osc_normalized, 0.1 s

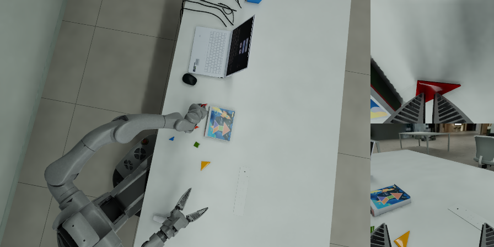R 361 -251 190, 94 1 -35, 1 -100 -1, 119. L 732 128 20, 48 17 -86, -34 94 0, 11. Camera 456 -37 1477, 9 10 -99, 76 -65 0

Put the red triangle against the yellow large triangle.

[0.000, 0.000, 0.000, 0.000, 0.000, 0.000, -0.98, -0.060, 0.016, -0.001, 0.000, 0.000, 0.000, 0.79]
